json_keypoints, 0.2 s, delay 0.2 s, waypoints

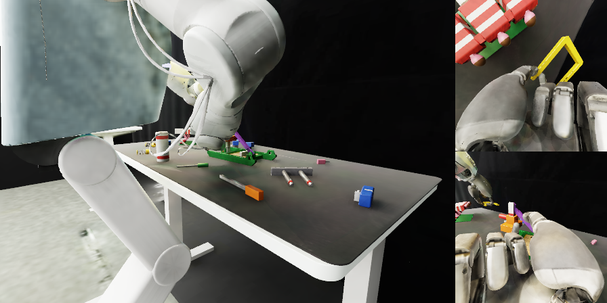R 411 -23 115, 79 50 35, 7 -64 76, 20, tips -35 -81 200, -31 -105 199, -18 -75 101, 2 -78 93, 20 -85 82. L 622 356 77, 21 53 -82, 93 -37 0, 9, tips -41 91 190, -41 107 192, -21 77 100, 0 79 94, 18 86 83. Camera -139 -683 200, 63 75 -19, 77 -64 0
{"right": {"points": [315.9, -82.2, 72.7, 409.9, -10.0, 99.7, 412.5, -35.6, 129.9], "thumb": [-35.2, -81.3, 200.1], "index": [-31.0, -104.7, 198.6], "middle": [-17.5, -75.4, 101.5], "ring": [2.3, -77.6, 93.4], "little": [20.0, -84.8, 81.7]}, "left": {"points": [596.3, 292.3, 176.1, 634.8, 350.6, 77.5, 608.2, 361.2, 77.5], "thumb": [-40.7, 91.3, 190.4], "index": [-41.4, 107.5, 191.7], "middle": [-20.6, 77.5, 100.0], "ring": [-0.4, 79.2, 93.9], "little": [17.9, 86.0, 82.7]}}

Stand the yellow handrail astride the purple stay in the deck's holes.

{"right": {"points": [280.0, -114.1, 107.9, 359.5, -33.1, 151.9, 363.0, -62.9, 180.9], "thumb": [-34.9, -82.1, 199.7], "index": [-30.7, -103.8, 198.2], "ring": [2.3, -77.5, 93.5]}, "left": {"points": [596.7, 290.9, 175.2, 630.8, 352.1, 77.4, 612.2, 359.5, 77.5]}}
